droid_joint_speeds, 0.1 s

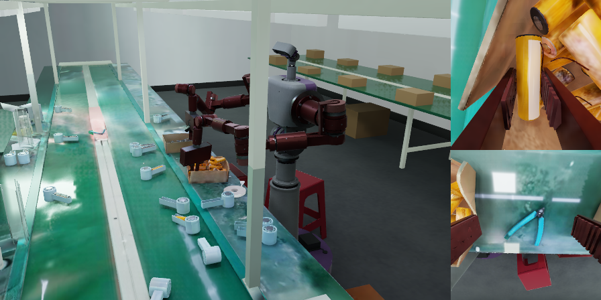R joints 157 -40 -127 -107 84 129 45, 377 -402 131, -1 -2 -100, 4 -100 2, 92. L joints 6 108 7 -63 -85 73 -11, 449 -147 41, 5 -17 -98, -95 -32 0, 21. Camera 943 1677 857, -32 -88 -34, -94 34 0

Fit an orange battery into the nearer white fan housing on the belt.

[0.00, 0.00, 0.00, 0.00, 0.00, 0.00, 0.00, 0.00, 0.00, 0.02, 0.00, 0.01, -0.02, 0.01, 0.04, 1.00]
